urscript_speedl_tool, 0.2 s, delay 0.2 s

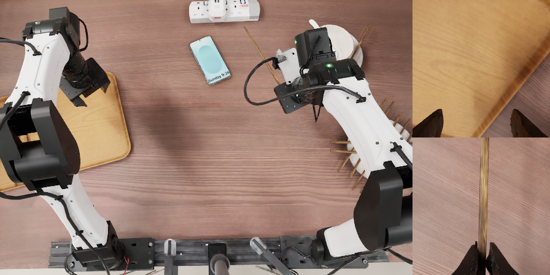R 189 775 347, -11 95 28, 90 -2 43, 5. L -293 807 364, 1 100 -7, 76 4 65, 55. Camera 889, -1 95 30, 100 1 0

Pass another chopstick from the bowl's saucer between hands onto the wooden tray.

speedl(in_tool([0.027, -0.101, 0.032, 0.16, -0.02, -0.38]), a=5) # right
rq_move(255) # right
speedl(in_tool([-0.057, 0.071, -0.008, 0.01, -0.03, -0.24]), a=5) # left
rq_move(90) # left
